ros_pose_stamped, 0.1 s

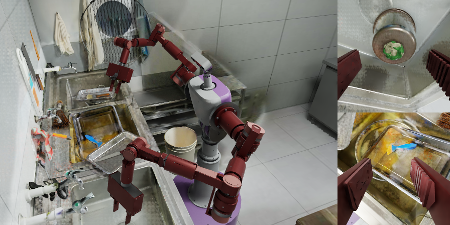R 535 -326 203, 46 35 -82, 62 -78 1, 41. L 651 440 57, 22 10 -97, -43 90 -1, 72. Base. Camera 676 1072 970, -28 -78 -56, -94 34 0
right_pose: {position: {x: 0.5350, y: -0.3263, z: 0.2033}, orientation: {x: -0.900, y: -0.314, z: -0.287, w: 0.095}}
right_gripper: {position: 0.0406}
left_pose: {position: {x: 0.6506, y: 0.4404, z: 0.0566}, orientation: {x: -0.219, y: 0.968, z: 0.024, w: 0.119}}
left_gripper: {position: 0.0718}
base: {forward: 0.0000, left: 0.0000, turn_left: 0.000}

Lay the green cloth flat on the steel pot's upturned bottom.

right_gripper: {position: 0.0401}
left_pose: {position: {x: 0.6495, y: 0.4396, z: 0.0598}, orientation: {x: -0.218, y: 0.968, z: 0.023, w: 0.120}}
left_gripper: {position: 0.0721}
